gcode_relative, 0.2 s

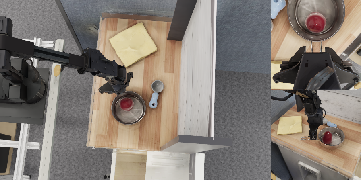R 256 20 49, 2 0 -100, -84 -54 -2, 40. Camera 325 -188 959, -2 22 -98, 100 8 0

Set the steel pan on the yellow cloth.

G91 G1 X-0.5 Y0.8 Z-4.0 A0.0 B0.0 C0.0 S38.2
